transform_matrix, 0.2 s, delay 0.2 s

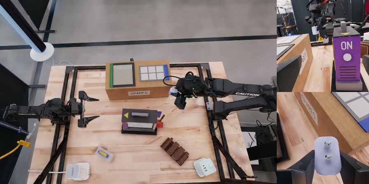R 90 -190 186, 31 62 -72, 89 -45 0, 27. L 7 218 192, 5 -100 1, -99 -5 -12, 80. Camera -291 9 1034, 41 -1 -91, -3 -100 -1
right matrix: 0.324 0.893 0.312 0.090 0.639 -0.450 0.624 -0.190 0.697 -0.003 -0.717 0.186; gripper: 0.027
left matrix: -0.123 -0.991 0.050 0.007 0.004 -0.051 -0.999 0.218 0.992 -0.123 0.011 0.192; gripper: 0.080

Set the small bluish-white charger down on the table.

right matrix: 0.275 0.926 0.259 0.079 0.662 -0.378 0.647 -0.193 0.697 -0.006 -0.717 0.163; gripper: 0.000
